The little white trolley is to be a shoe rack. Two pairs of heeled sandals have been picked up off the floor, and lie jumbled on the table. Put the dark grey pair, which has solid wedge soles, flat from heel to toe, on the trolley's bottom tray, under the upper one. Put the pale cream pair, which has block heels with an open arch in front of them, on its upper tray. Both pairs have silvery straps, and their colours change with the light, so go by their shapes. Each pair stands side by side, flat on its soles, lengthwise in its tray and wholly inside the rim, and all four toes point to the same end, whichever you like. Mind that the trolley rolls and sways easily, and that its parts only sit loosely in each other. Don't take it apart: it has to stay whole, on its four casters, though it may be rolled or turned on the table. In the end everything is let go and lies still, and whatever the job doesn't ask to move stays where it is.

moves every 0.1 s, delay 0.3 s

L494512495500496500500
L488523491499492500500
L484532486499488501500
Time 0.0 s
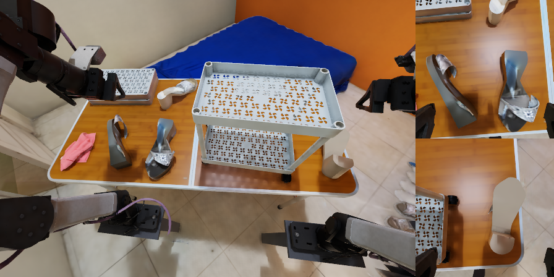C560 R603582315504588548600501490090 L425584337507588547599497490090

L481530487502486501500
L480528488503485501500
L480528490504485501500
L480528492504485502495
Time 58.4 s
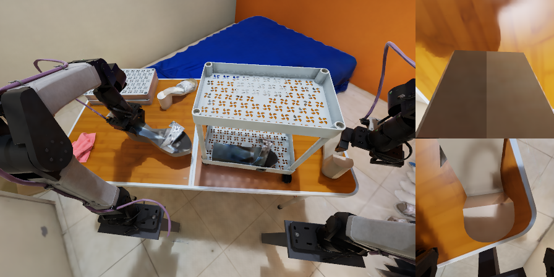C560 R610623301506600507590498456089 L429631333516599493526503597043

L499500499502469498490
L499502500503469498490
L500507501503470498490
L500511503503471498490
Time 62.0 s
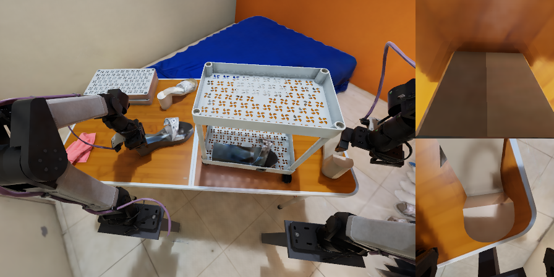C560 R610623301506600507590498456089 L429650330517598505459503591043

L498479498499501500510
L497466497499501499505
L497456496
L498451493
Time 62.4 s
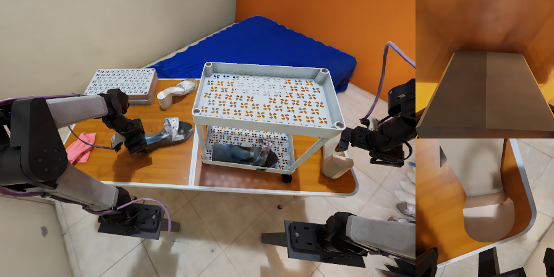C560 R610623301506600507590498456089 L428649331517599505458502591088

L499451489498503499500
L501466486499520500500
L502481485502537501500
L503491486505557503500
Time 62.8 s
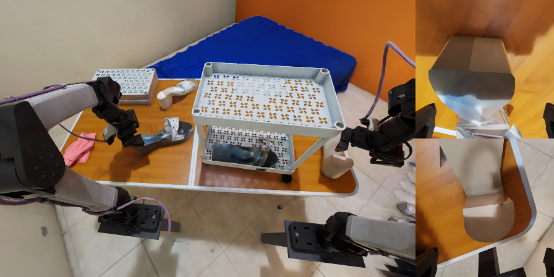C560 R610623301506600507590498456089 L426636334516598508456500590088

L503494489509571503500
L502494492512580503500
L502494494513584504500
L502494495514586504500
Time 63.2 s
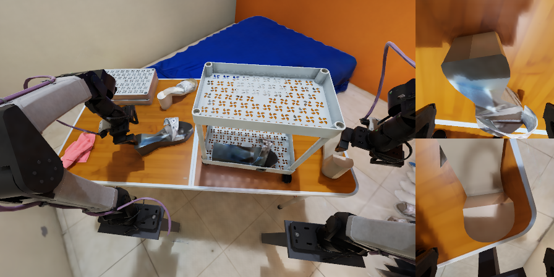C560 R610623301506600507590498456089 L426632332516599505495496600088

L502494496515587503500
L502493496515588503500
L502493497515588503500
L502493497516588503500
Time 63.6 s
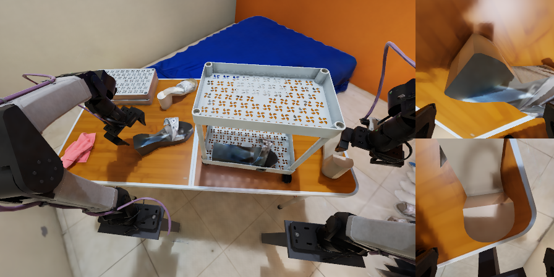C560 R610623301506600507590498456089 L426632332516599504566486574088

L502493498516589503500
L502493498516589503500
L502493498516589503500
L499491498517568498500
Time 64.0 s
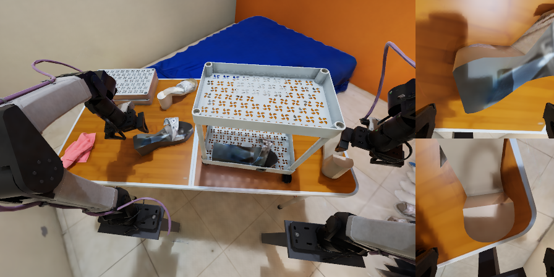C560 R610623301506600507590498456089 L426632332516599503599484502088

L495488497517548493500
L492486496518532487500
L495485494519526482500
L500487494519524479500
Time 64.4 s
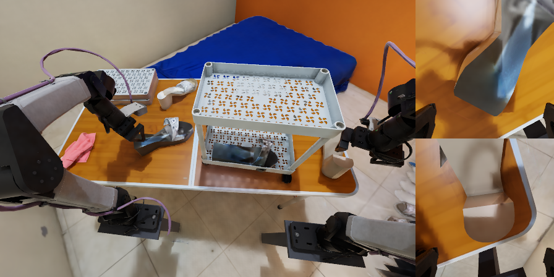C560 R610623301506600507590498456089 L424632332518598505579489439088

L503487495520523478500
L508489494520523478500
L511492494520522478500
L514497495519521478500
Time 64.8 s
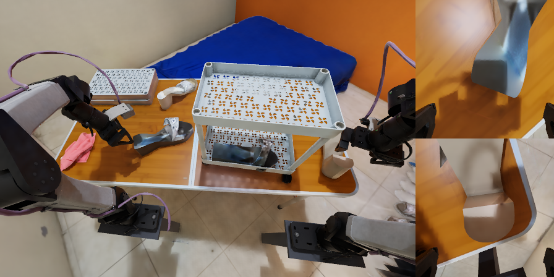C560 R610623301506600507590498456089 L418629330532593515566489426088

L516500496518519478500
L517500498516516481500
L518499499515514483500
L517498500514512484500
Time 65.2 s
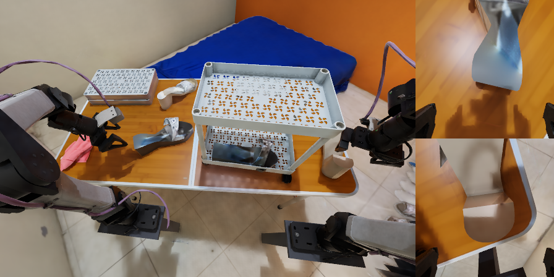C560 R610623301506600507590498456089 L416630329549584522553491416088

L516499499512510485500
L514497498509507487500
L514494498507505490500
L513492499506503492500
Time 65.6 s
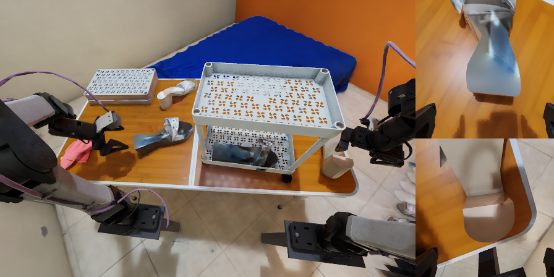C560 R610623301506600507590498456089 L418632329561576524543495410088

L512492498504502492500
L512492498503502493500
L511492498503501493500
L510493498502501494500
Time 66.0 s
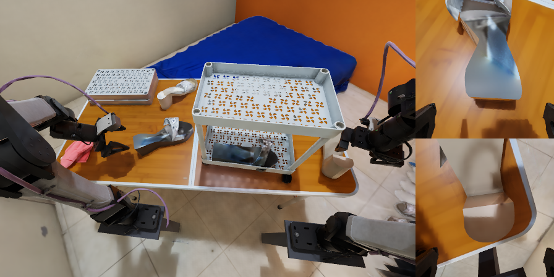C560 R610623301506600507590498456089 L418632329563573525540497408089

L507495498501501495500
L504496499
L502498500
hold
